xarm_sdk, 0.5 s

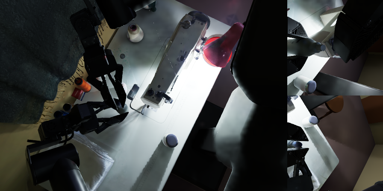R 289 102 359, -58 50 -65, 65 76 0, 14. L 287 103 242, -54 -64 -55, -77 64 1, 35. Camera 179 149 1000, 8 -16 -98, -88 -47 0
right.set_servo_cartesian([289.2, 102.3, 359.1, 179.6, -49.7, 139.9])
right.set_gripper_position(117)
left.set_servo_cartesian([287.2, 102.9, 241.8, 179.2, -56.8, -129.1])
left.set_gripper_position(290)

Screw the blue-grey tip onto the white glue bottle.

right.set_servo_cartesian([287.0, 104.1, 335.0, 179.6, -49.7, 140.5])
right.set_gripper_position(0)
left.set_servo_cartesian([287.1, 103.9, 242.0, 178.3, -55.2, -128.9])
left.set_gripper_position(0)
